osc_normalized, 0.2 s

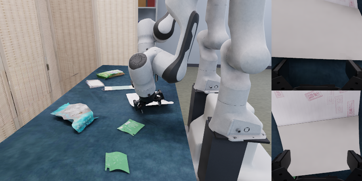R 372 39 134, -11 29 -95, -97 -23 4, 84. L 344 190 49, -13 -53 -84, -88 -33 34, 85. Camera 296 1005 469, 14 -92 -38, -99 -15 0

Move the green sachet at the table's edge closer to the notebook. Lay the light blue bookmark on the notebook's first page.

[0.067, -0.066, -0.030, -0.035, 0.021, -0.107, -0.99, 0.009, 0.120, 0.035, 0.026, -0.016, -0.004, -1.00]
